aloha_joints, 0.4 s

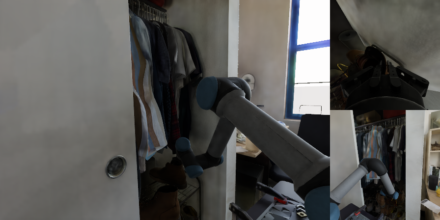R joints -191 -31 95 -195 -112 24, 757 -104 -74, 53 -48 -70, -68 -74 0, 14. Camera 23 579 395, 79 -60 -11, -60 -80 -3
[-3.333, -0.543, 1.654, -3.397, -1.951, 0.412, 0.16]

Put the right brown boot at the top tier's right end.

[-3.358, -0.477, 1.592, -3.395, -1.963, 0.428, 0.01]
